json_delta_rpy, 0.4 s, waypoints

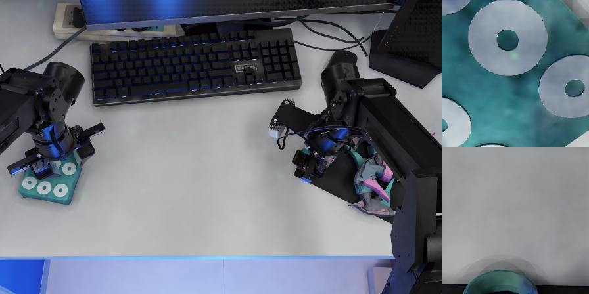R 379 -250 33, 8 17 -98, 87 -49 -2, 45. L 355 197 37, -1 0 -100, 50 -86 -1, 35. Camera -8 -12 870, 43 -8 -90, -3 -100 7

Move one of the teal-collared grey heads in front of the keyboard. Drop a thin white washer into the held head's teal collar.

{"right": {"position": {"x": 3.2, "y": 2.6, "z": -9.6}, "rotation": {"roll": 0.1, "pitch": -0.4, "yaw": -0.4}, "grip": 0.20}, "left": {"position": {"x": 0.7, "y": 1.1, "z": -6.9}, "rotation": {"roll": 0.0, "pitch": 0.0, "yaw": -0.5}, "grip": 0.21}}
